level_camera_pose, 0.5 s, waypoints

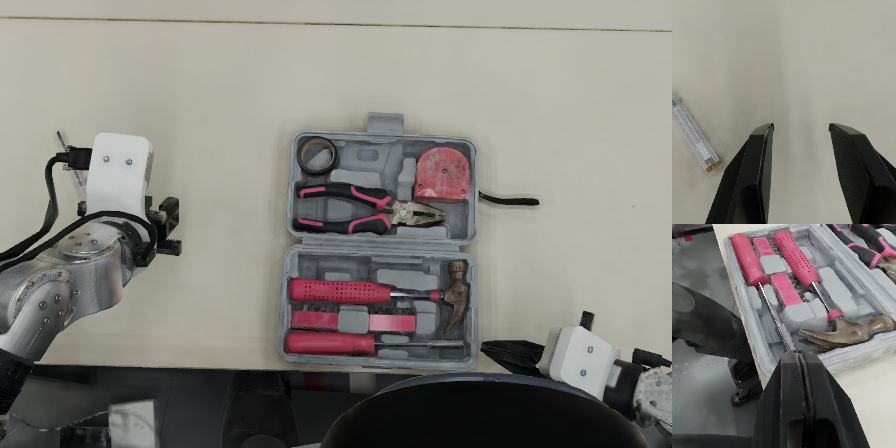R 149 676 68, -83 45 33, 37 1 93, 0. L -175 664 212, 6 80 60, 99 0 -11, 30. Camera 728, 0 96 27, 100 0 0
R537669267417545533537501593000 L456666303506580560599500489030

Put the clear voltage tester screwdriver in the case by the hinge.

R537669267417544533537501593000 L434670309476587543588501548030
